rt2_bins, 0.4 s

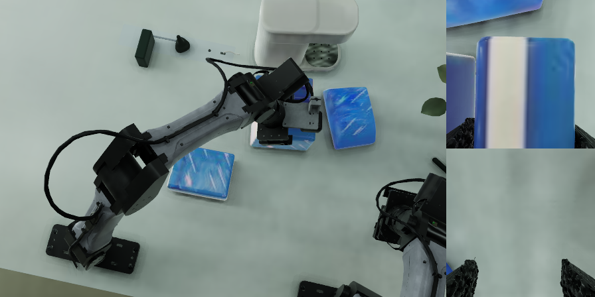R 218 -325 68, 26 4 -96, -96 3 -26, 63. L 349 -78 88, 7 -42 -91, -99 -14 -1, 65. Camera 57 -2 1072, 21 5 -98, 22 -98 0

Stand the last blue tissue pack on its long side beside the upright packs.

0 128 128 128 128 128 128 86 112 154 156 137 138 124 75
